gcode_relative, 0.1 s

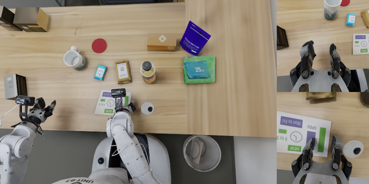R 378 -38 13, 50 5 -86, 10 -100 0, 60. L 371 332 141, 76 -7 -64, -9 -100 0, 49. Camera 305 -200 936, 14 10 -98, 1 -99 -10

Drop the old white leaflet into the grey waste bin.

T1 G91 G1 X1.1 Y-0.1 Z0.0 A0.1 B-0.1 C0.0 S59.5
T2 G91 G1 X0.0 Y0.0 Z0.0 A0.0 B0.0 C0.0 S50.4
